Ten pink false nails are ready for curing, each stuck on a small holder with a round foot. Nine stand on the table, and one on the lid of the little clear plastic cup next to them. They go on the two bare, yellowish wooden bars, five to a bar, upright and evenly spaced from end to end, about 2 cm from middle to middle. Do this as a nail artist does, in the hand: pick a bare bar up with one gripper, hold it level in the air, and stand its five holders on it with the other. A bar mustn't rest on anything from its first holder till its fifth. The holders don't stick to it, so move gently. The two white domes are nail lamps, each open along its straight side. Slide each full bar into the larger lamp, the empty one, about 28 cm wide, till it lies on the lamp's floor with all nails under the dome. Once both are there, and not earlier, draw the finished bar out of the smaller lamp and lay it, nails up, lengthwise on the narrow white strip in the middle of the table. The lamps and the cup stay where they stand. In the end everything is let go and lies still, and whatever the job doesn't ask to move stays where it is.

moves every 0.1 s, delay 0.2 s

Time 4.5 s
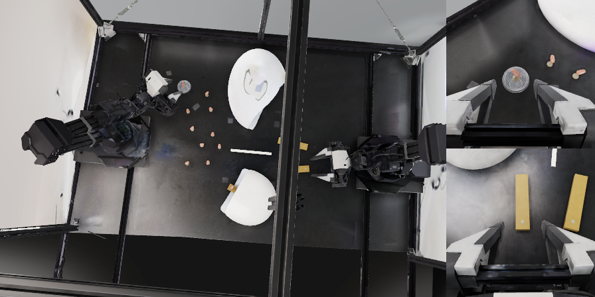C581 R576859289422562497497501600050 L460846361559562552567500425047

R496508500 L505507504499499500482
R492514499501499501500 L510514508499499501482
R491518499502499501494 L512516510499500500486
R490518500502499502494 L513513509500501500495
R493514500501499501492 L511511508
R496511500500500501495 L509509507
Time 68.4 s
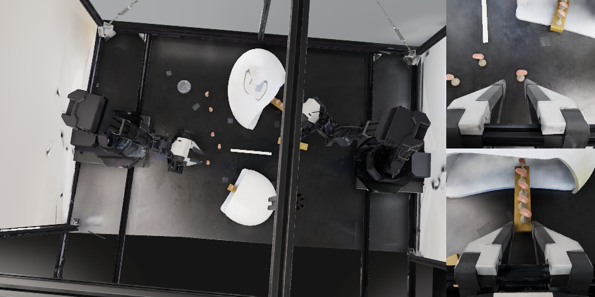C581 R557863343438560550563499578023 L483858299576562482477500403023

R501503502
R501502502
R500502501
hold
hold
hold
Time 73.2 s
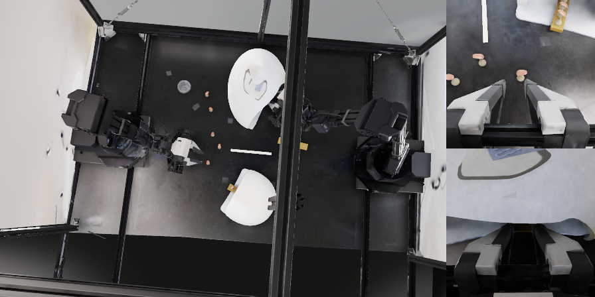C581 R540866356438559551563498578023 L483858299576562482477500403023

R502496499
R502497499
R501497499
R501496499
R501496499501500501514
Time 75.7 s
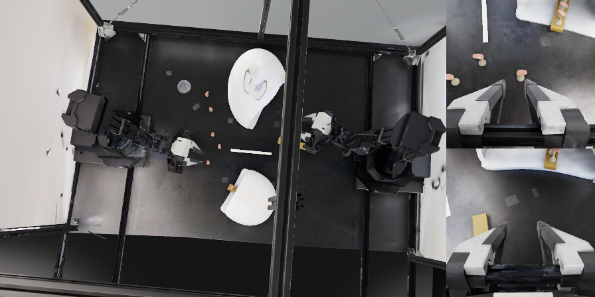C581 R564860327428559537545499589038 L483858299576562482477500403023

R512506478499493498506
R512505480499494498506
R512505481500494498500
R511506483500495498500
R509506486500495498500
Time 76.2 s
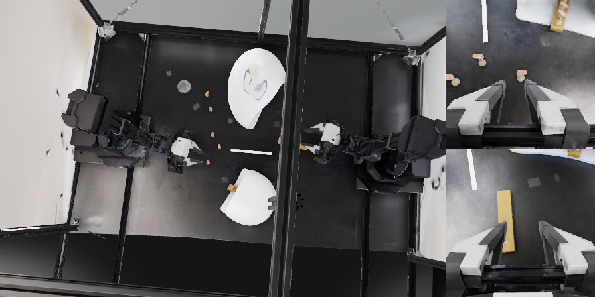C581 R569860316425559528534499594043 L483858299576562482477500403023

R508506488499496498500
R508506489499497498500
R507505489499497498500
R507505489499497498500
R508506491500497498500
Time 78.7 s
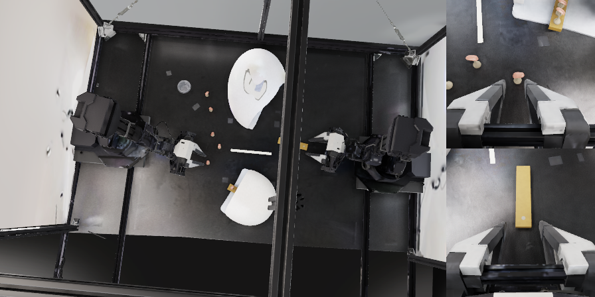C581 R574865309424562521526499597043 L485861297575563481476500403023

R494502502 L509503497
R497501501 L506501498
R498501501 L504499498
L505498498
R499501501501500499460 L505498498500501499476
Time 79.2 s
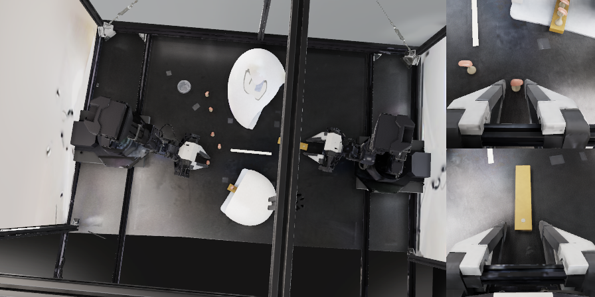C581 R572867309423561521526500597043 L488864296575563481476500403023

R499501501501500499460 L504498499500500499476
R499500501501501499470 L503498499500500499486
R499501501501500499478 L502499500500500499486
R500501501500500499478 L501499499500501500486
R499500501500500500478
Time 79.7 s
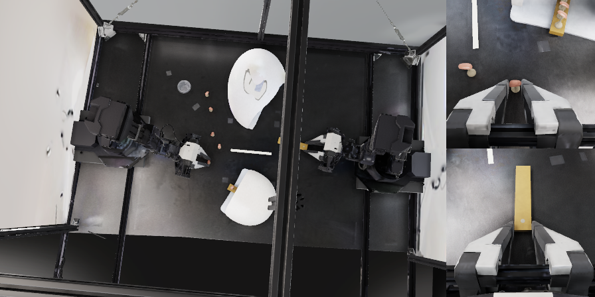C581 R572867309423561521526500596023 L489864296576562481476500403015

R496491500 L501490501
R492481500 L503480501500499499490
R477480498501498500490 L513478504500497499490
R463485496501496501490 L521482506500496500490
R460490495501495502490 L523486507500496500490
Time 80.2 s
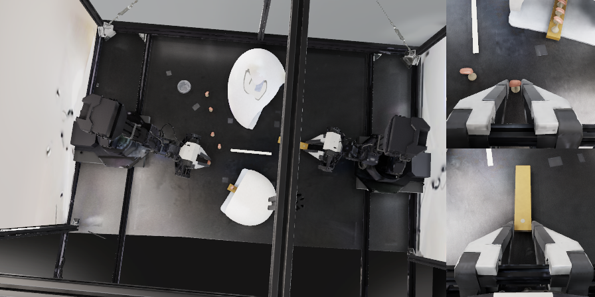C581 R571865309425563521527500596023 L490860296575563480475500403015

R458491495501495502490 L527489510500495499490
R455492495501495502490 L531491510500495499490
R456494494501495502490 L533492510500495499490
R456494494501495502490 L533496511500495500490
R454493494502495502490 L534497511500495500490
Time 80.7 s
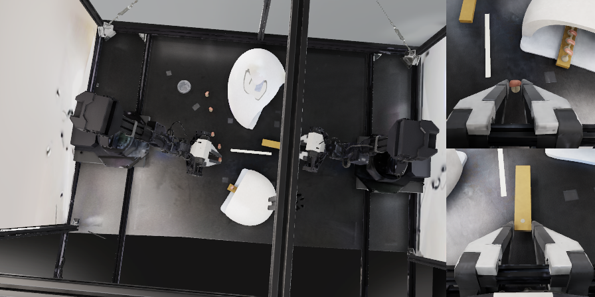C581 R556863308424563517522500598023 L501855298577562484480499402015

R456493494501495502490 L533498511501495500490
R455492493501495502490 L534497511500496500490
R456492494501495502490 L534496511500496500490
R458491494501496502490 L531496512500496500490
R468491494501497503490 L523496509500497500490
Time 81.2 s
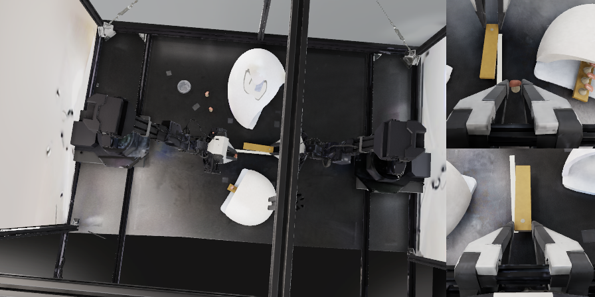C581 R540863306424563513516499599023 L514854301577562489486499401015

R479491496501498503490 L520497508
R488492497501498503490 L519497508500498500490
R491491498501499503490 L518497508
R491491499501499503490 L515496507500498499490
R491490498501499503490 L513497507
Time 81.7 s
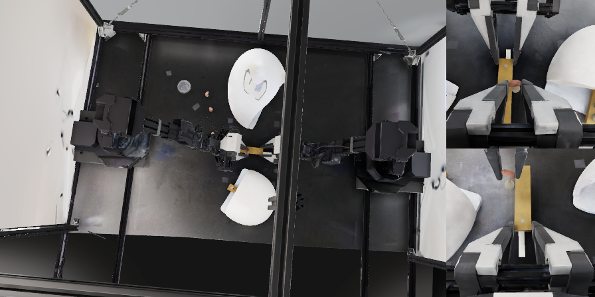C581 R532863305423563511513499599023 L523854303577563491489499401015

R492491498501499503490 L512496507500498499490
R493492499 L511496506
R495493499 L511496506
R497494500 L511495506500498499490
R498496500 L508496506
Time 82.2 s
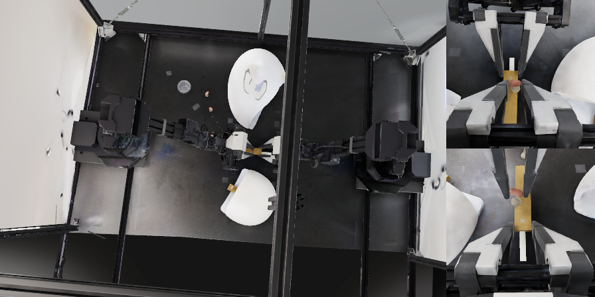C581 R530862304423562511513499599023 L528853304577563492490499401015

R499496500 L505496505
R499497500 L503496505
R499498500 L503497505
L503497505
L503496505
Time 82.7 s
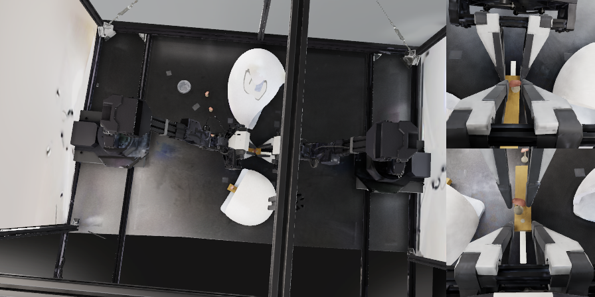C581 R530861304422561511513499599023 L529853304577563492491499400015

L502496503
L502498502
L501498500
hold
hold
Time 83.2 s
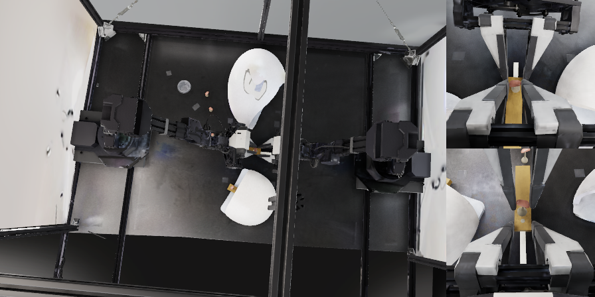C581 R530861304422561511513499599023 L530853306578563493492499400015

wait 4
L502502500
L504505499
L503507499
L502510499
L501509499
L500508499
L500506499
L499506499
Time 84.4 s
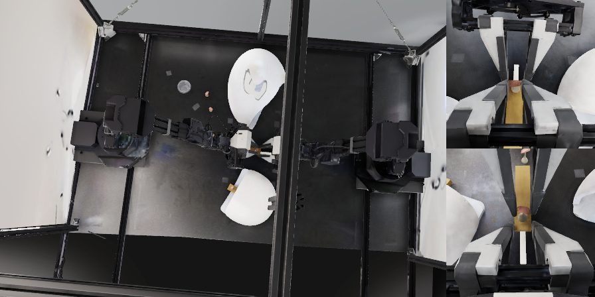C581 R530861304422561511513499599023 L531854306578562493492499400015

L499505499
L499505499
L499505499500501501514
L499504499500501501510
L500502500500500500507
hold
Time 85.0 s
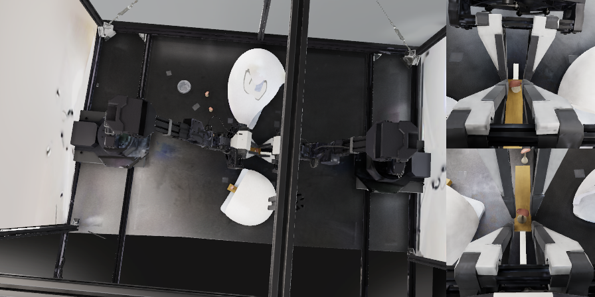C581 R530861304422561511513499599023 L531855305578562493491500400020

hold
hold
L490493501
L480486502
L468488507500499500500
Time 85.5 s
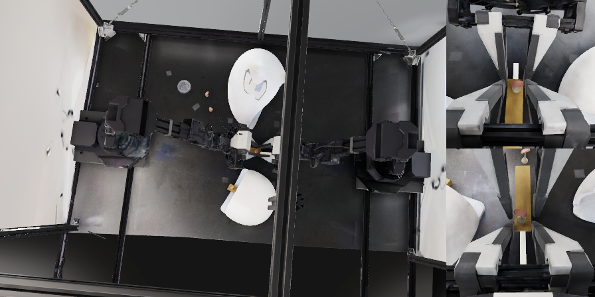C581 R530861304422561511513499599022 L531856305578562493492499400024

L461493511
L465499512500498501500
L465501514500497500500
L463504515500496500500
L460506516500496500500
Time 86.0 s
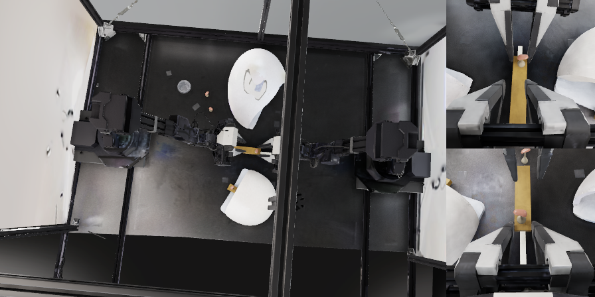C581 R530861304422561511513499599022 L519853309578562494493499400024

L458508516501496500500
L457508516501495500500
L460508515500495500500
L471507511500497501500
L475506510500497501500
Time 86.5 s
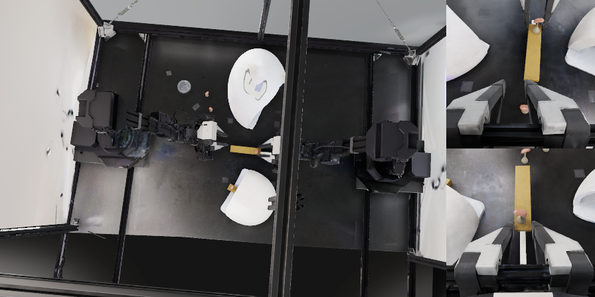C581 R530861304422561511513499599022 L503855315579562499499500400024

L476506508500497501500
L477506508500497501500
L479506507500497502500
L482506506500497502500
L484505505
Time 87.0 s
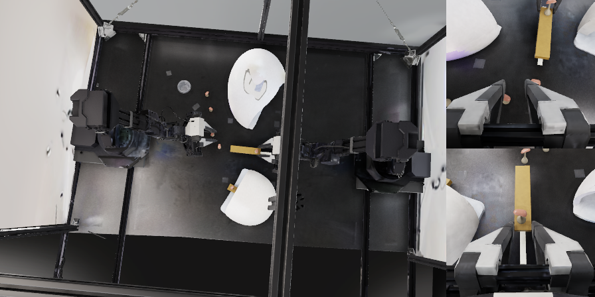C581 R530861304422561511513499599022 L495856319579561503503500400024

L485506504
L485505504
L485506504500498501500
L486506504
L489505502
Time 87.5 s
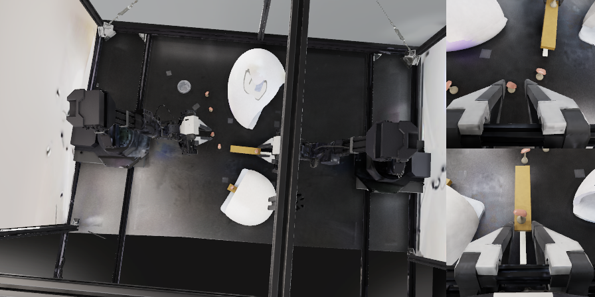C581 R530861304422561511513499599022 L490857320579561504505500400024

L491505501
L493505500
L493504500
L493504501
L493504500
L495504500
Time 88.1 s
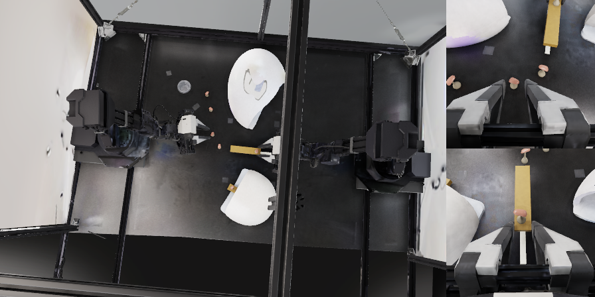C581 R530861304422561511513499599022 L489857321579561505507500400024

L497502500
L498502500
hold
hold
hold
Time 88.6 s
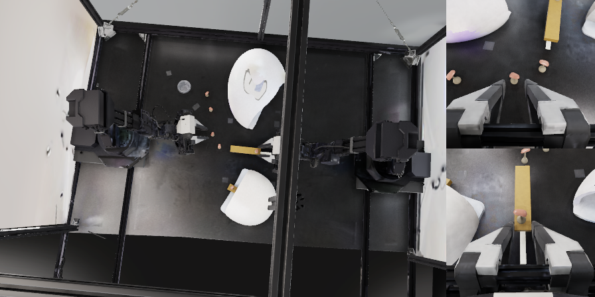C581 R530861304422561511513499599022 L487858321578562505507500400024

L505504501
L510509502
L515510503499499500500
L519509503
L518506503
L515504503
L511501502
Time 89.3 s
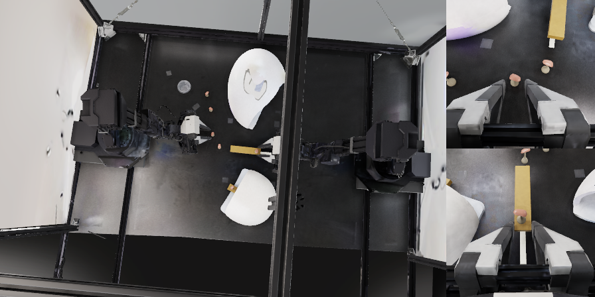C581 R530861304422561511513499599022 L490863322577564505507500400024

L508499501
L506498501
L505498501
L505497501500499499476
L505497501500499499476
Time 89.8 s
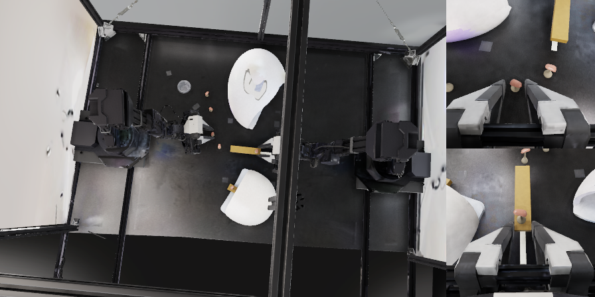C581 R530861304422561511513499599022 L492864322577564505507500400024

L504498500500500499487
L503498499500500499487
L502499500500500499487
L503486498
L505474497500501500490
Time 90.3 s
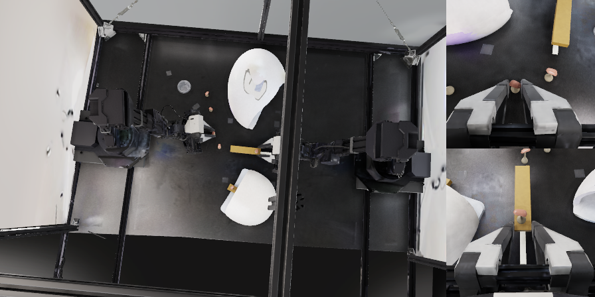C581 R530861304422561511513499599022 L493864322577563506508500400014

L518474490500504499490
L529482483500506500490
L535487479500508500490
L537491478500507500490
L537496478500506500490
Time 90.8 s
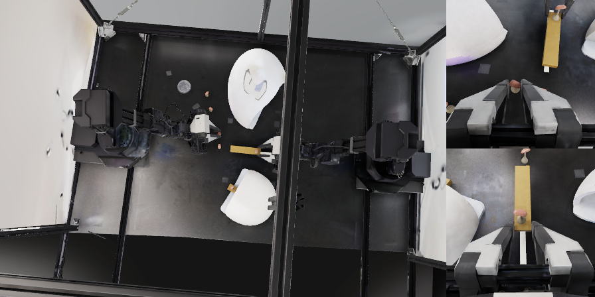C581 R530861304422561511513499599022 L500856320578563503504499400014

L536498479500506500490
L527499484500505500490
L522499487500504500490
L521498488500503500490
L520498487500503500490
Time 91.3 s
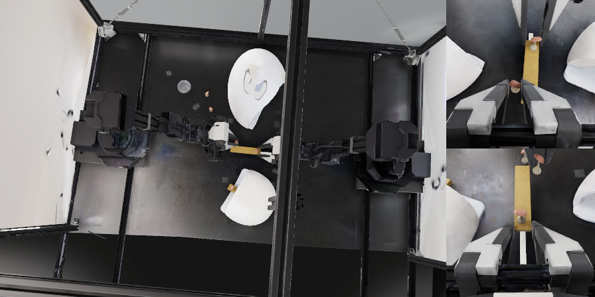C581 R530861304422561511513499599022 L514854313578563497497499400014

L516498488
L513498491
L511498492500502500490
L510498493
L510498493
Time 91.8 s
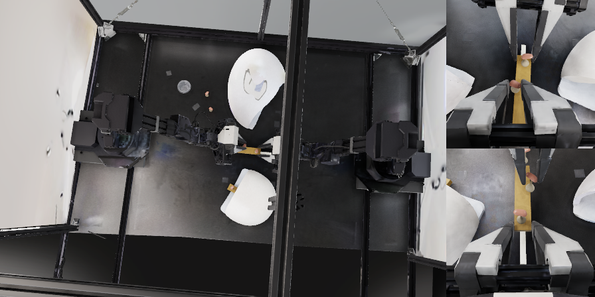C581 R530861304422561511513499599022 L521854309578563495494499400014

L510497493500502499490
L509498493
L506498494
L504497495
L502498496
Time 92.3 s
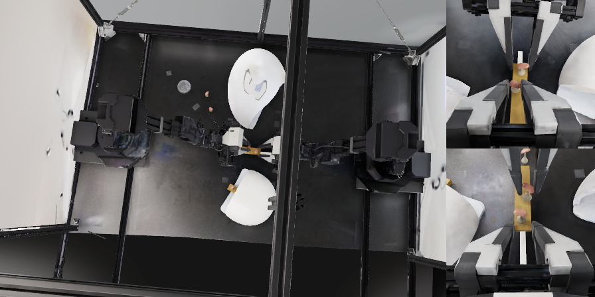C581 R530861304422561511513499599022 L525854308578563494493499400014

L502498497
L502497497
L502497497
L501498497
L501498499
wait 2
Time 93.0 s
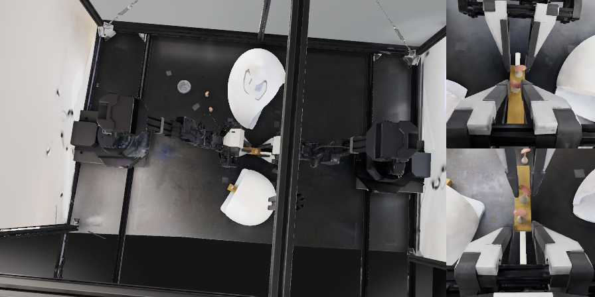C581 R530861304422561511513499599022 L525854307578563493492499400014

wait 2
L502501499
L503504500
L503505500
L502507500
L501506500
L501505500
L500504500
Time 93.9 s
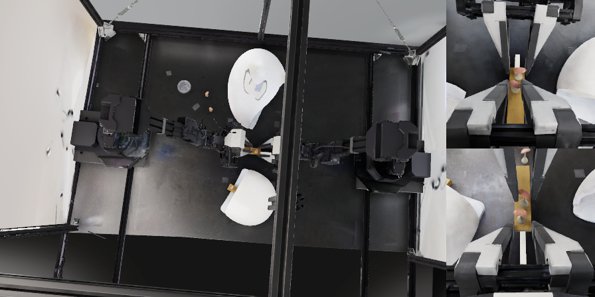C581 R530861304422561511513499599022 L526855307578562493492499400014

L500504500
L500503500501501500514
L500503500501501501512
L500503500500501501509
L500503500
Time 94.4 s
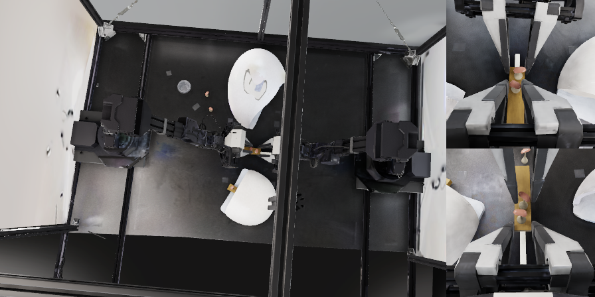C581 R530861304422561511513499599022 L527855306578562493492499400019

L499502501
hold
L491494502
L482487503
L472487513500497500500
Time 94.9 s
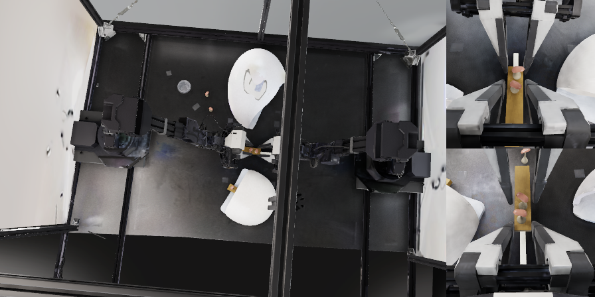C581 R530861304422561511513499599022 L526856306577563492491499400024

L466493523500494500500
L472498523500494500500
L474501527500493500500
L472504529501492500500
L470505531501491500500
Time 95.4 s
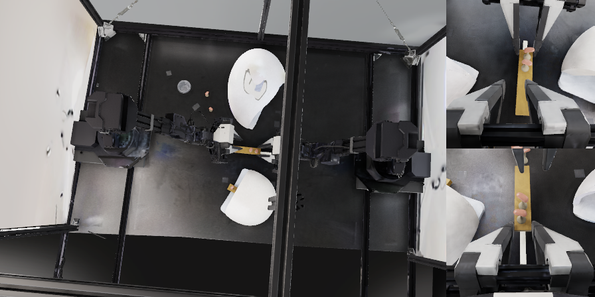C581 R530861304422561511513499599022 L517853311578563496496499400024

L469505533500490500500
L468506533500490500500
L468506533500490500500
L468507532500489500500
L467507532500489500500
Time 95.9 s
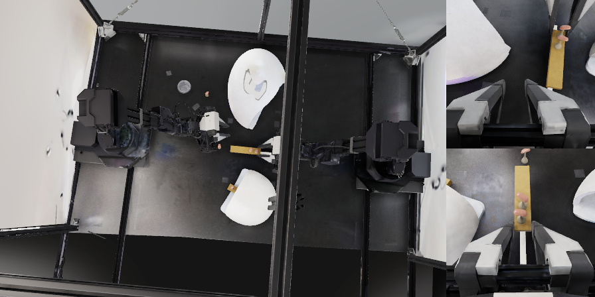C581 R530861304422561511513499599022 L505855324578562506508500400024

L469507529500489501500
L477506520500492501500
L480505516500493501500
L481505515500494501500
L481505516500494501500
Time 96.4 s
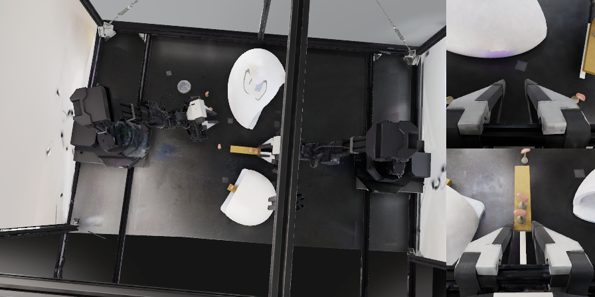C581 R530861304422561511513499599022 L495856335577562517522500403024

L482505513500494501500
L485505510500495501500
L486505507500496501500
L487505508500497501500
L487505507500497501500
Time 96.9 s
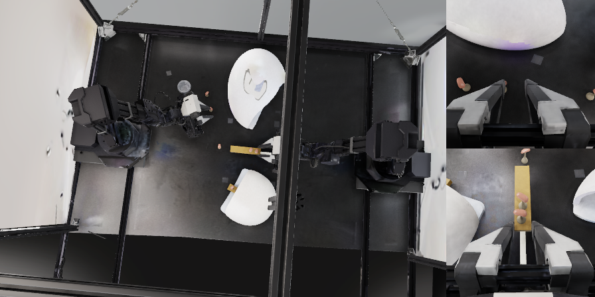C581 R530861304422561511513499599022 L490857340575561523530500404024

L487505507499497502500
L488506506499497502500
L489505504499497502500
L491505501
L492504500
